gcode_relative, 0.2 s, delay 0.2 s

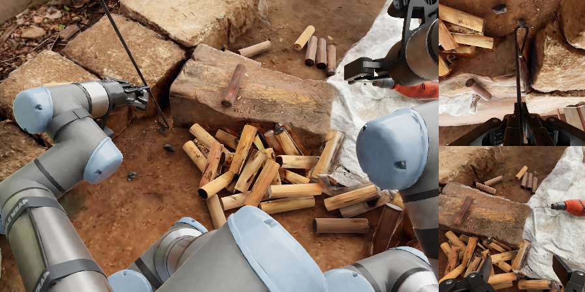R 377 -271 422, 47 0 -88, -1 -100 -1, 87. L 484 213 258, 65 -41 -63, 55 83 3, 7. Camera -35 36 903, 48 -1 -88, -1 -100 1

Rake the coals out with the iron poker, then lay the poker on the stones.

T1 G91 G1 X0.0 Y0.0 Z0.0 A0.0 B0.0 C0.0 S87.4
T2 G91 G1 X-23.2 Y10.9 Z1.7 A0.3 B0.8 C0.0 S0.0
